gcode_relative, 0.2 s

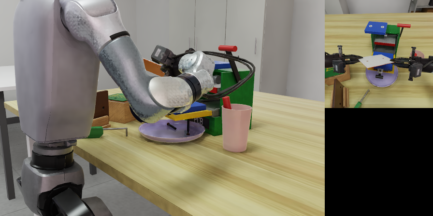R 263 -23 206, 22 97 -11, -56 3 -83, 3. L 284 109 197, 28 -94 -21, 55 -3 83, 3. Camera -265 -676 291, 61 76 -22, 78 -62 0

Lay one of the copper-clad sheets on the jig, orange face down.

T1 G91 G1 X-1.0 Y0.6 Z0.8 A0.1 B-0.1 C0.1 S0.0
T2 G91 G1 X-0.8 Y2.1 Z2.2 A-0.2 B-0.1 C-0.4 S23.9
